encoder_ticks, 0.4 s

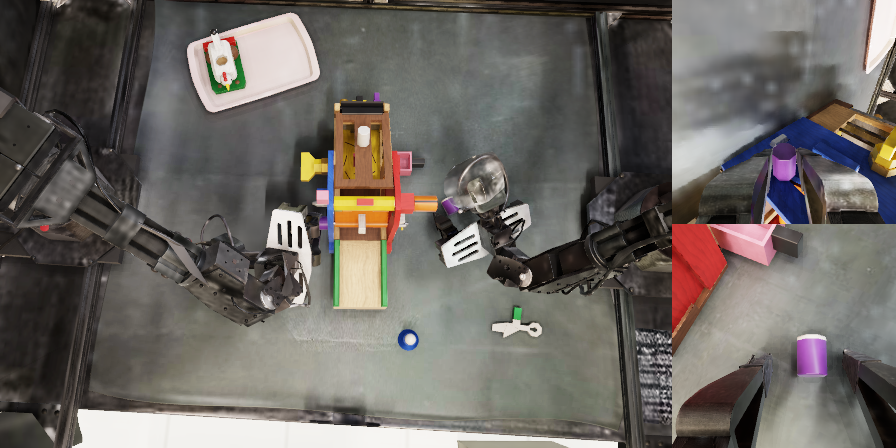R joints 25 13 49 -70 50 144, 27 -150 20, 62 36 -69, 49 -87 -2, 46. L joints -25 21 22 51 67 126, -21 73 56, 68 -22 -70, 72 4 69, 19. Camera -225 26 863, 25 2 -97, 5 -100 0
2330,2193,2609,1246,2612,3683,46,1760,2288,2300,2627,2808,3477,19

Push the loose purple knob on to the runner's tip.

2329,2205,2616,1250,2614,3685,46,1761,2290,2300,2629,2805,3477,0
